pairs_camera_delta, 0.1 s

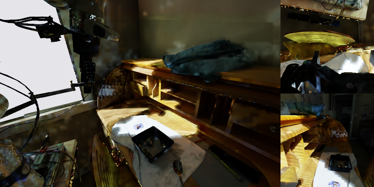R -192 -21 392, -23 89 40, -49 -46 74, 83. Camera 532, -6 -92 -39

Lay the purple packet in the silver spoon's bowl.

position x=+11 y=+8 z=+21 rotation rx=+0.0 ry=+0.7 rz=-0.7
